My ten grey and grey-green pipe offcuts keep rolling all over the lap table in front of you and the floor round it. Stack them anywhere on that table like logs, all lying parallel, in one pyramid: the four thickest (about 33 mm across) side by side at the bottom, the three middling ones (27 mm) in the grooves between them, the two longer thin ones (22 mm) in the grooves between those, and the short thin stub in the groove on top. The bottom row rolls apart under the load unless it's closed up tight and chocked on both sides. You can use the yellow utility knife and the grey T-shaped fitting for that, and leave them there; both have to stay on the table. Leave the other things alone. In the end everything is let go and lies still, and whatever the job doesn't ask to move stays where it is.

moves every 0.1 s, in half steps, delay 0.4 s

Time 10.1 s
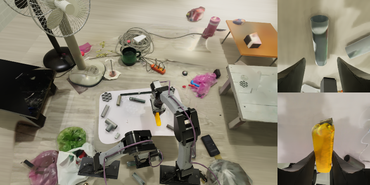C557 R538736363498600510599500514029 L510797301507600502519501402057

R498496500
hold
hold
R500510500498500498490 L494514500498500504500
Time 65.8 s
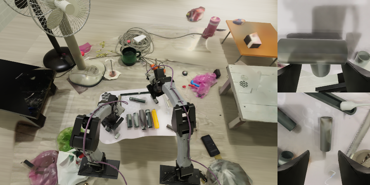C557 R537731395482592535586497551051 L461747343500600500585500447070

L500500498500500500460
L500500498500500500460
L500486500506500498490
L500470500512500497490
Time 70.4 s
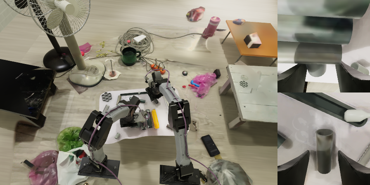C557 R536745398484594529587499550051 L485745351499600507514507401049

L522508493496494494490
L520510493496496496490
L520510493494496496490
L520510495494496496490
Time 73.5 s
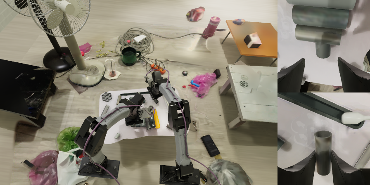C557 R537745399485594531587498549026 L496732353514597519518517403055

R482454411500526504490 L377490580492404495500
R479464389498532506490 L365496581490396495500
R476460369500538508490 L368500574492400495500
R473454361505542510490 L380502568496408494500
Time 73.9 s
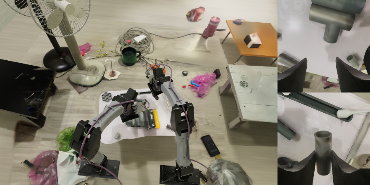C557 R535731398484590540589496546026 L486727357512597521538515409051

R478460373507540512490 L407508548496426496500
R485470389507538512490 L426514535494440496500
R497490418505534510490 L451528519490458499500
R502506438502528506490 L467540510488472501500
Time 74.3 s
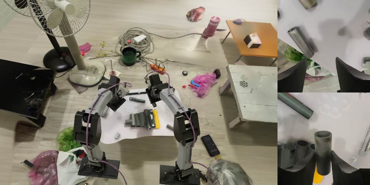C557 R530727380487591540594498534026 L464726371504598520579509440051

R507524459498522502490 L478530501490482503500
R510534469494516498490 L484514499494488502500
R513524479494510496490 L482500501500492502500
R511514483496506496490 L482496503502494504500
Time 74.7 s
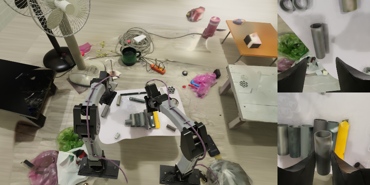C557 R526723364489589545598503520026 L453729377502599517593505464051

R511512485 L482498501500494504500
R511512485 L482498501500494504500
R511512485 L484498501500494502500
R511512485 L490500501
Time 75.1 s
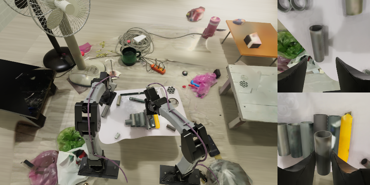C557 R525726362491589544599504513026 L453732377501599513594503467051

R509510487 L494500500
R505504492
R502500494
R502498496
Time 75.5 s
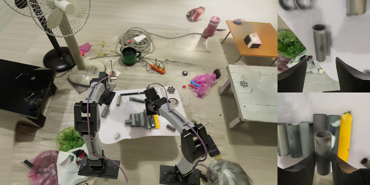C557 R526726361492590544599503512026 L452732377501599514595503469051

R502496498
R500494500
R500494500
R500494500
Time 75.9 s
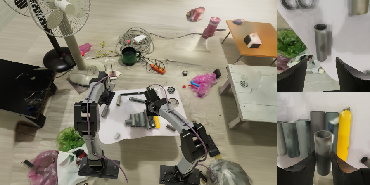C557 R527728360493590543599502512026 L451732377500599514595504470051

R500494500
R500496500
hold
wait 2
R500520502492502499490 L498520494494500500500
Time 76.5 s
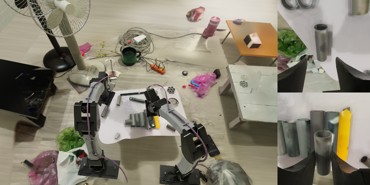C557 R527727360493590543599502512026 L451732377500599513595504470051

R500538504486504497490 L493538490490498501500
R498536506488504497490 L493534490490498501500
R497530510490502499490 L496522492494498500500
R495514512 L500510494
R495508514 L500506494
R495506514 L500506496
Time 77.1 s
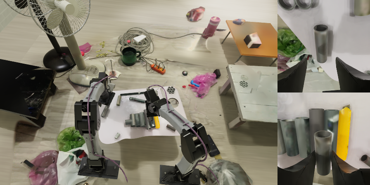C557 R527729359494591540599501511026 L451735377500599510595503470051

R495506514 L500506496
R495506512 L500506496
R495512508496500500490 L500520492494500500500
R494518504 L499532490490500501500
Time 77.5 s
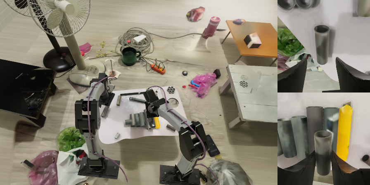C557 R527731358495592538599500511026 L450736377500600509596502471051

R498516502496500498490 L500534492490500501500
R498516500496500498490 L500532492490500501500
R498514500 L500526494492500500500
R498512502496500500490 L500524496492500500500
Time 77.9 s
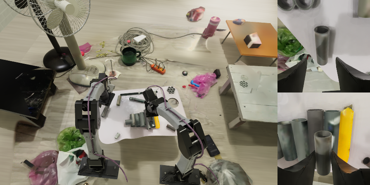C557 R527733360496593537599500511026 L450737377500600508596502471051

R498512502 L500524498494500500500
R496510502 L500518500
R498508500498500500490 L500514500496500500500
R498510502 L500516500
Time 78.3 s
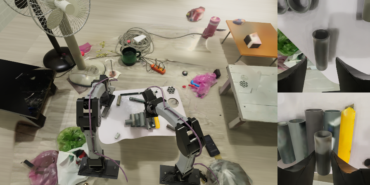C557 R527735360497594535599499511026 L450742376500600504596501471051

R498510502498500500490 L500518500494500500500
R498508502 L500512500
R496504502 L500504504
R496500504 L500498504
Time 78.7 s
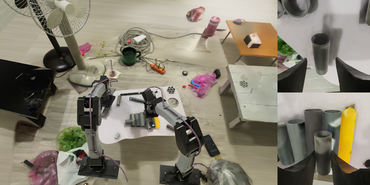C557 R527737359498594533599498511026 L450744375500600501596501471051

R496500504 L500498506
R496500504 L500498506
L500498506
L500496506
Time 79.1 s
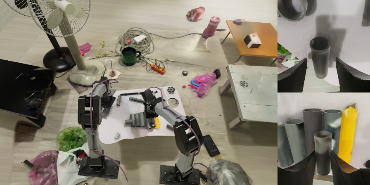C557 R527738359498595532599498511026 L450747375500600499596500471051

L500496504
L500496502
hold
hold
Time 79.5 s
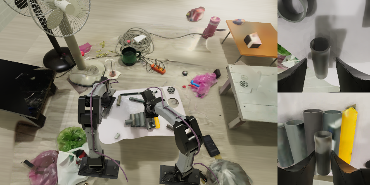C557 R527738360498595532599498511026 L450747375500600499596500471051

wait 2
R500500500500500500518 L500500500500500500460
R500500500500500500518 L500500500500500500460
R500500500500500500516 L500500500502500500467
L500500500500500500475
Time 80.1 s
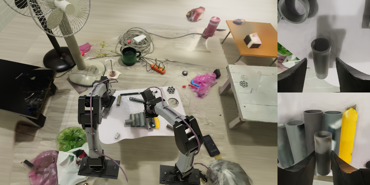C557 R526738360498594533599498511026 L450746376500600499596500471051

L500500498500500500475
L500500500500500500475
hold
R500486500502500502500 L500484498504500500490
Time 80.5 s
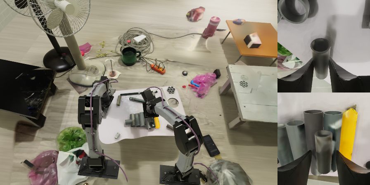C557 R526738360498594533599498511043 L450746376500600499596500471026

R500470500506500504500 L500470500508500500490
R500444500514500507500 L500442500516500499490
R500416500521500511500 L500414502524500501490
R510404495523502513540 L510404497526498500490
R519410489519502511540 L517414491522494499490
R545442475504506506526 L543444479512488497490
R568468466492510502505 L564464472502484496490
R599484452482516499500 L604474465498480492490
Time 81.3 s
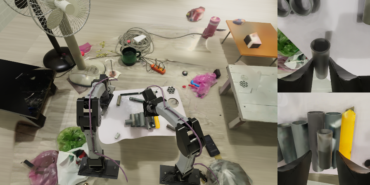C557 R526732361495592538599501511052 L450739377500600507596503471026

R618488439478520499500 L628474462497476490490
R634490426476524499500 L644466463501472488490
R639492419476526499500 L652460462503468486490
R637496413476530501500 L656460462505466486490
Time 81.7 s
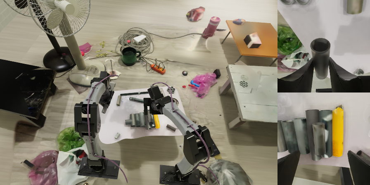C557 R532722359494591541600505505086 L456730375500599512597503477026

R633498412476532501500 L658460464507464484490
R613500415478530503500 L646464463505464484490
R595500422482526503500 L632466464505462484490
R566500434488518503500 L602480472501466486490
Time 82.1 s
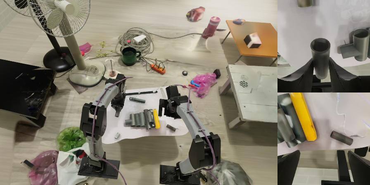C557 R555720351500596529599504486086 L478729368502600508599499486026

R549502443490512503500 L583494477499468490490
R523502456492504502500 L553512487496476496490
R508504463494500502500 L538530492492484500490
R498504470494496502500 L522528495492492502490
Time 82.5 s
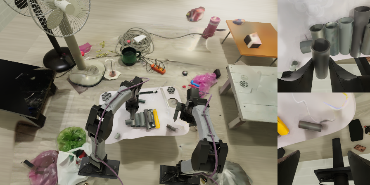C557 R575719341504598518593503464086 L500725362506599511600494500026

R496506470494496502500 L516516497
R496504470 L516502499
R496506472 L514496499
R499504478 L514498497
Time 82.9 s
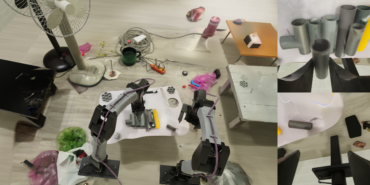C557 R580718339505599516592502460086 L507727360506599509599493512026

R499502488 L512500497
R500500492 L510500497
L506500500
hold
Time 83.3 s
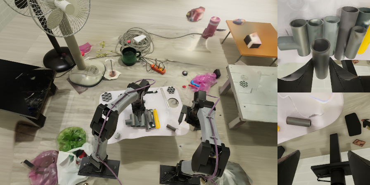C557 R580719336504599515592502461086 L508728360505600508599494514026

hold
hold
hold
L504518498496502502490
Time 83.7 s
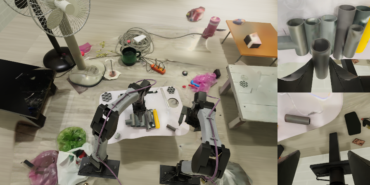C557 R580719335503599514592502461086 L509728360505600508599494513026

L506530498494502504490
L506536498492504504490
L504522500
L502508502
L502498504
L502498502
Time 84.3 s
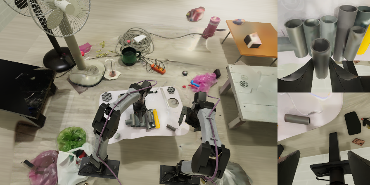C557 R580719335503599514592502461086 L510731359504600505599496512026

L502498502
L502498502
L502506500498502500490
L502514500
L500516500496502502490
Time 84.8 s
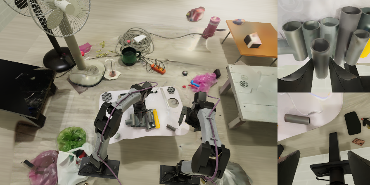C557 R580719335503599514592502461086 L510734359502600504599497512026

L500520498494502504490
L498520498494502504490
L498520496494500504490
L498518496494500502490
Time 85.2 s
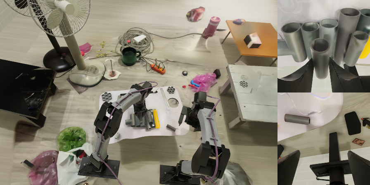C557 R580719335503599514592502461086 L510734359503600504599497512026

L498516496494500502490
L498512496
L498506498
hold
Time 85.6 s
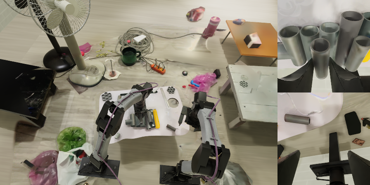C557 R580719335503599514592502461086 L510737359501600502599499512026

hold
hold
L498504498
hold
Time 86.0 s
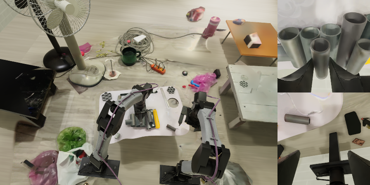C557 R580719335503599514592502461086 L510739359500600500599500512026

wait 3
L500500500500500500518
L498500500500500500518
L498500500500500500515
hold
hold
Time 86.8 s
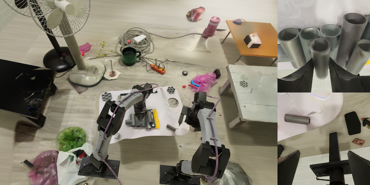C557 R580719335503599514592502461086 L510739359500600500599500512027

hold
L500484500504500498500
L500468500508500496500
L500438502515502491500
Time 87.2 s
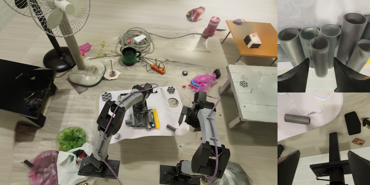C557 R580719335503599514592502461086 L510739359500600500599500512043

L500406502521502485500
L495398508525512484540
L487408511525524486540
L473442522520546497526
L458462535516564503505
L435474558519586511500
L421482575519604515500
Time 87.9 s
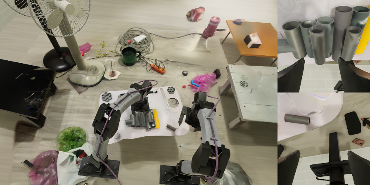C557 R580719335503599514592502461086 L511729360506599508599493508072

L411496582517618521500
L409508582516624525500
L407514582512628529500
L409512588512630529500
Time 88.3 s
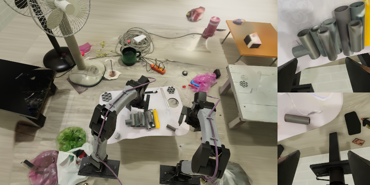C557 R580719335503599514592502461086 L505723366509599514597495476086

L413510586510630527500
L419510581508626528500
L436514564503610524500
L453520553501594520500
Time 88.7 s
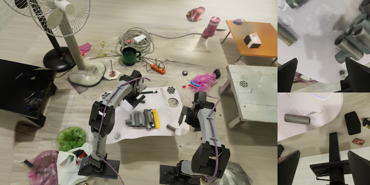C557 R580719335503599514592502461086 L492724379507598516568507427086

L470530534497568514500
L479540523493548510500
L485528515495528508500
L489514511498514504500
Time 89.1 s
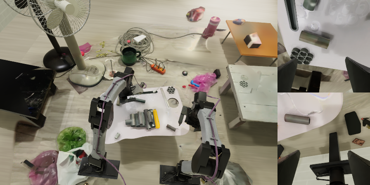C557 R580719335503599514592502461086 L481727391504599514510514401086

L491500509
L490494507
L490496507
L492496504
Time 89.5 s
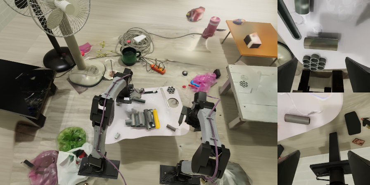C557 R580719335503599514592502461086 L479733393503599510490510401086

L492496504
L496496502
L498496502
L500496502
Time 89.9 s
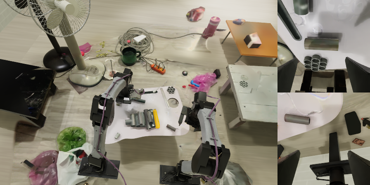C557 R580719335503599514592502461086 L479733393503600510488510401086

L500496502
L500496502
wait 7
L494516504498500500500
L491532509494498502500
L490532507492498502500
L494532500492500502500
L498528492492500502500
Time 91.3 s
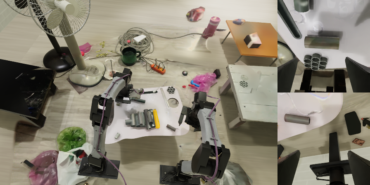C557 R580719335503599514592502461086 L478733394502599510489510401086

L500522492492500502500
L500524492492500502500
L500522492492500502500
L500520492494502502500
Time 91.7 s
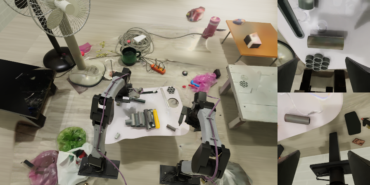C557 R580719335503599514592502461086 L477734396502599510490511401086

L498526494492500502500
L498532494492500502500
L498532496492500502500
L498528496494500502500
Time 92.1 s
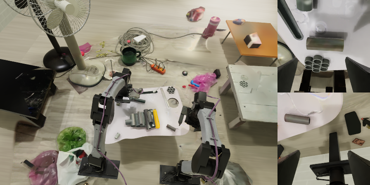C557 R580719335503599514592502461086 L477736396502600509490509401086

L500522500496500500500
L500520500496500500500
L500522500
L500516502
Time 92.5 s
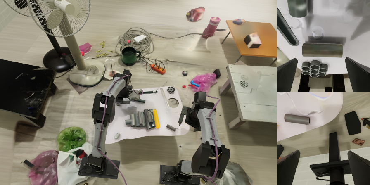C557 R580719335503599514592502461086 L477740395500600505490505401086

L500514502498500500500
L500518500
L500520500496500500500
L500512502
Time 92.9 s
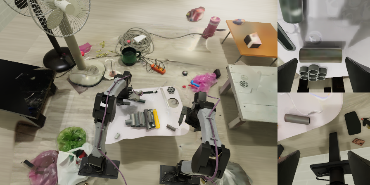C557 R580719335503599514592502461086 L477743395500600503490503401086

L500504504
L500500504
L500498504
hold
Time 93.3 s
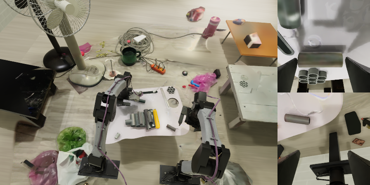C557 R580719335503599514592502461086 L476746394499600501490501401086

hold
hold
hold
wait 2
L502502500500500500460
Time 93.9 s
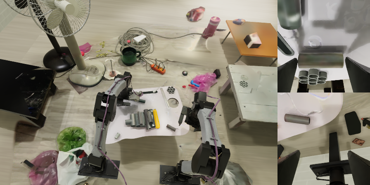C557 R580719335503599514592502461086 L476746395499600501490501401086

L502502500500500500460
L502502500500500500460
L502502500500500500460
L502502500500500500460
L502486500502500498490
L502472500506500498490
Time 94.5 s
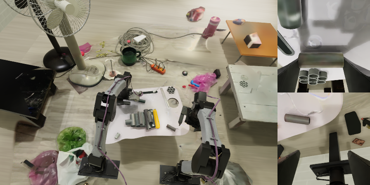C557 R580719335503599514592502461086 L476746395499600501490501401074

L502444502512500495490
L502416502518500495490
L510396497522498493490
L515386489523496491490
L536406470517492489490
L553432449509488487490
L587450424503486484490
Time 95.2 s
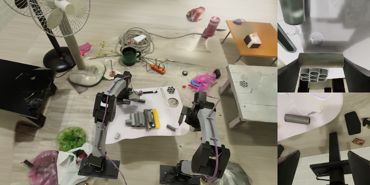C557 R580719335503599514592502461086 L477742396500600504490504401074

L613454409501486478490
L626450400502484472490
L628446394502482470490
L625448390500482468490
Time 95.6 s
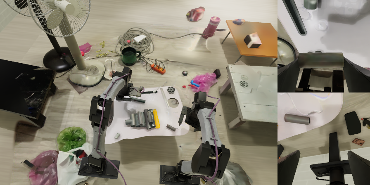C557 R580719335503599514592502461086 L482729392504599514494514401074

L623452390496482466490
L604466393492482470490
L586480400490482475490
L557502414487482483490
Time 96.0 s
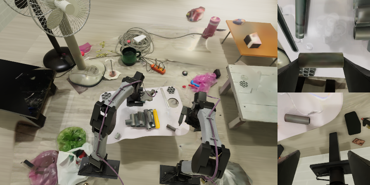C557 R580719335503599514592502461086 L501724381515598516499516401074

L539516425485484491490
L519526445486486497490
L511532459488490501490
L504522470490494503490
